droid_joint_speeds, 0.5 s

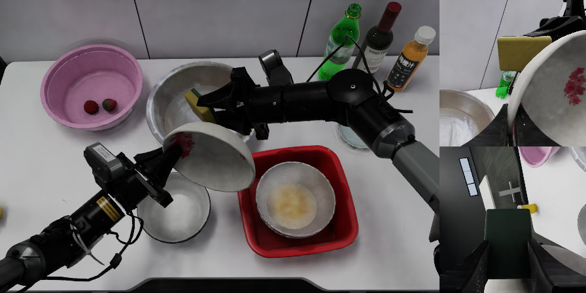R joints 26 102 -82 74 55 6, 344 33 306, 13 93 -35, -21 -32 -92, 34. L joints -23 78 -19 26 -58 -33, 295 98 252, 72 -70 -1, -65 -68 34, 4. Camera 2 1 846, 45 3 -89, 2 -100 -2

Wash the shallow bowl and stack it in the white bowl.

[0.26, -0.12, -0.24, -0.46, -0.10, -0.43, 1.00, -0.01, 0.00, 0.00, 0.00, 0.00, 0.00, 1.00]
